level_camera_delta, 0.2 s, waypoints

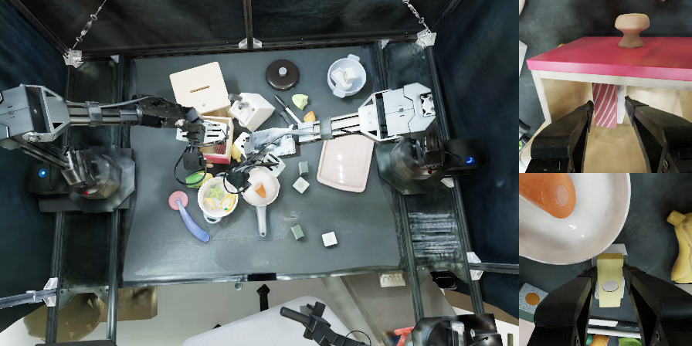R 5 941 260, 5 100 8, -76 -1 65, 23. L -132 933 320, 30 95 0, -95 30 10, 31. Camera 981, -1 97 23, 100 1 0

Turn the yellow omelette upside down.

R501470500500501501477 L495469498500500500499
